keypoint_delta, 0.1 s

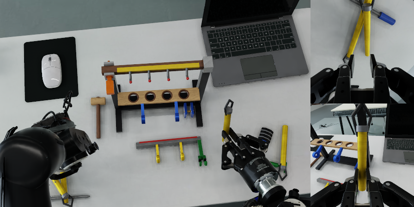R 187 1033 282, -41 41 81, 91 13 39, 15. L -260 1097 221, -30 95 5, -84 -24 -49, 31. Camera 1212, 0 94 33, 100 0 0

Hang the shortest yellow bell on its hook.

R466523508517470520489464508 L485543491491496485495502492
